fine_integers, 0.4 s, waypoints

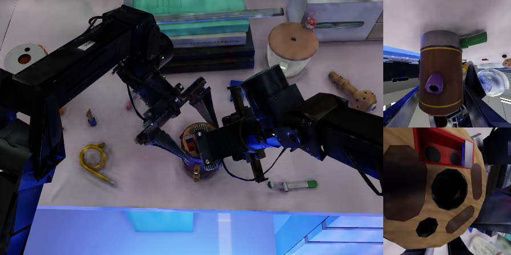R 327 -60 47, 32 41 -86, 85 27 45, 12. L 301 -7 86, -58 -64 -50, 75 -67 -1, 72. Camera 6 3 682, 48 1 -88, 0 -100 -1
32691,-6040,4697,16748,24775,8312,1239,30096,-727,8629,22103,9999,-12779,7211

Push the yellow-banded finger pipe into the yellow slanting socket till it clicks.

32547,-5664,4841,16695,24946,8577,490,30276,-885,8537,22055,9942,-12673,3132
